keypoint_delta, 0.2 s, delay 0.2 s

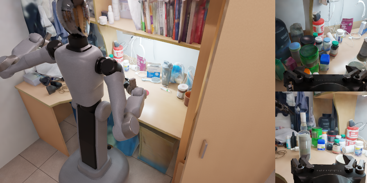R -136 876 1261, -49 18 85, 87 1 49, 83. L -574 804 1567, 64 59 49, 61 -1 -79, 102. Camera 1103, 0 62 79, 100 0 0

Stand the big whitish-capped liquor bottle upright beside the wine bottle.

R465494555478500470471497497
